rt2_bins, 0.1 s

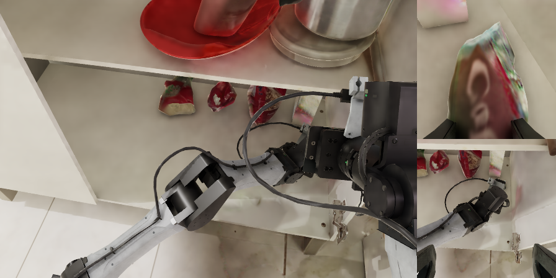R 239 -201 600, 72 5 -70, 6 -100 0, 81. L 497 -230 200, 72 -27 -64, -34 -94 1, 33. Camera -93 -54 1031, 58 11 -81, 18 -98 0

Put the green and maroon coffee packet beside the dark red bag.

0 128 128 128 128 128 128 42 129 127 135 127 127 128 255
